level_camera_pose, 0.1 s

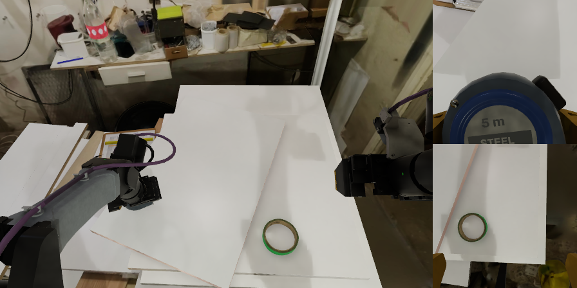R 274 408 264, -1 88 47, 100 2 -2, 93. L -218 643 368, -13 93 34, 95 2 31, 74. Camera 712, 0 76 65, 100 1 0
R568602316499588547600502498093 L446661342487593534595502531074

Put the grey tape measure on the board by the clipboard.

L431655349495591540599501511033
